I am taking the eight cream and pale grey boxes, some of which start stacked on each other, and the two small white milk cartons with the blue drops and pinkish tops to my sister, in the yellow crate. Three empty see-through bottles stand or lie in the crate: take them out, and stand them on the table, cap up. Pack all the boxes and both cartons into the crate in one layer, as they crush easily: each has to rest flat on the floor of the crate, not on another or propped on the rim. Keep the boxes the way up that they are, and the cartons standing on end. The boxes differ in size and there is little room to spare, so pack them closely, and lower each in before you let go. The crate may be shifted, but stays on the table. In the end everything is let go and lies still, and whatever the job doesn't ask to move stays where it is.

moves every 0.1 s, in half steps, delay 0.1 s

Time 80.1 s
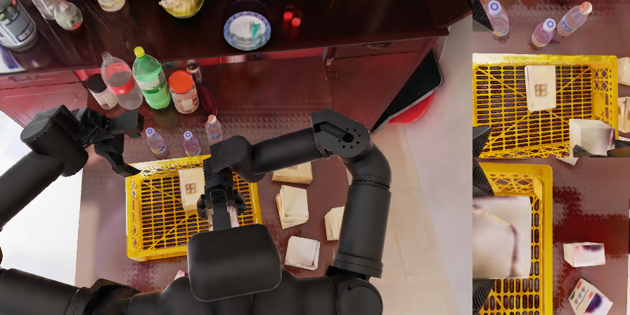C568 R483780314503599483401500487090e558680327 L425747349534594503509500400104e368676271

R496496498
R496496498
R496496500
R496496500
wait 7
R498530500
R498560500
R504578494
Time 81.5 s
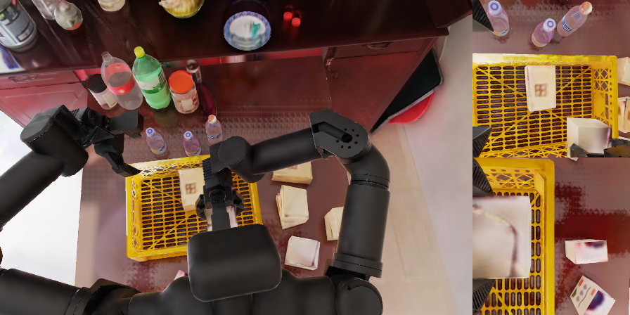C568 R482785314501599484401499487090e557682327 L425747349534594503509500400104e368676271

R506552494
R506550494e498546500
R502564498e496558498
R503572490
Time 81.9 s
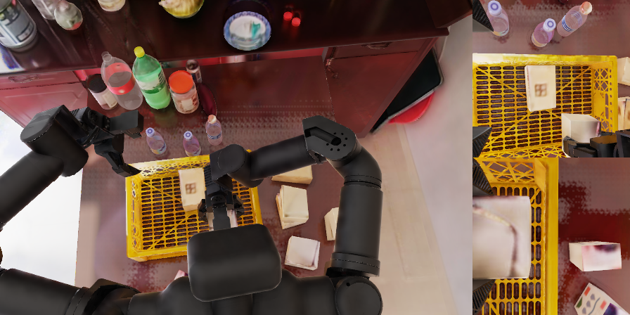C568 R482797314502599484401500487090e555690328 L425747349534594503509500400103e368676271

R503552490
R504542492
R502540496
R504538496e502542492
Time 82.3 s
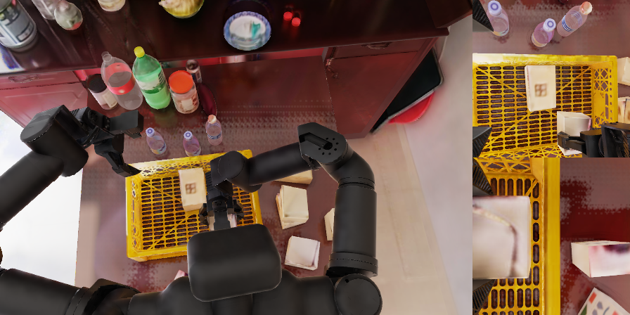C568 R482805313501599483401499487090e554696327 L425747349534594503509500400103e368676271

R504532496e506542492
R502526494
R502520498
R502516498
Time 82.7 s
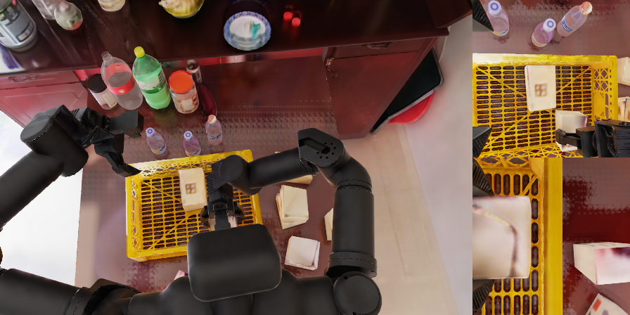C568 R482810313502599483401500487090e554702326 L425747349534594503509500400103e368676271

R502516496
R502516496e506528492
R502514498e508530492
R500514494
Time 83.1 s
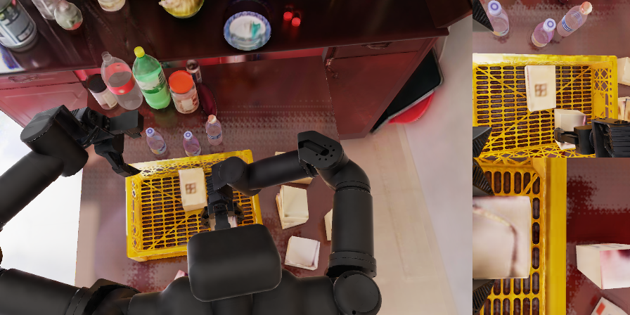C568 R482813313502599483401500487090e554705325 L425747349534594503509500400103e368676271

R502510498
R502506498
R502504498
hold
